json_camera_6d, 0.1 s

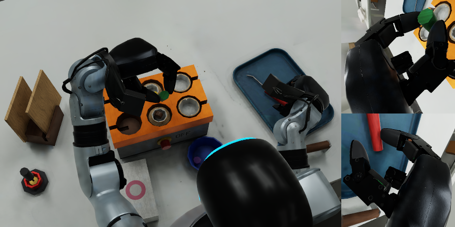R 269 -32 1035, -35 27 90, 46 -79 42, 32, tips 12 66 132, 12 102 132, -36 41 63. L -16 -40 811, 44 59 68, -82 57 3, 16, tips 5 -77 128, 5 -96 128, -41 -45 60. Camera 950, 0 -43 -90
{"right": {"position": [0.269, -0.032, 1.035], "rotation": [-0.818, -0.556, -0.150, 0.457, -0.785, 0.418], "gripper": 0.032, "thumb": [0.012, 0.066, 0.132], "index": [0.012, 0.102, 0.132], "middle": [-0.036, 0.041, 0.063]}, "left": {"position": [-0.016, -0.040, 0.811], "rotation": [0.368, 0.570, -0.735, -0.819, 0.573, 0.035], "gripper": 0.016, "thumb": [0.005, -0.077, 0.128], "index": [0.005, -0.096, 0.128], "middle": [-0.041, -0.045, 0.060]}}

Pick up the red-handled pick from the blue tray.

{"right": {"position": [0.270, -0.036, 1.034], "rotation": [-0.824, -0.547, -0.149, 0.456, -0.795, 0.401], "gripper": 0.038, "thumb": [0.012, 0.066, 0.132], "index": [0.012, 0.102, 0.132], "middle": [-0.036, 0.041, 0.063]}, "left": {"position": [-0.016, -0.040, 0.811], "rotation": [0.367, 0.570, -0.735, -0.819, 0.572, 0.035], "gripper": 0.000, "thumb": [0.005, -0.077, 0.127], "index": [0.005, -0.096, 0.128], "middle": [-0.041, -0.045, 0.060]}}
